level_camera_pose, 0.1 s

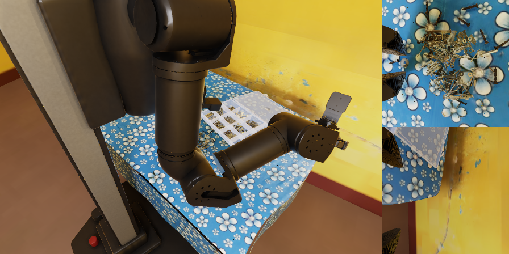R 450 577 561, 51 59 63, 79 -3 -62, 92. L -52 684 613, -17 98 -7, 35 -1 -94, 25. Camera 697, 0 69 72, 100 0 0
R612644390551559563579497438092 L487671403483598493535499406025

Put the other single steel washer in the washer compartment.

L487671404483598493535499406016
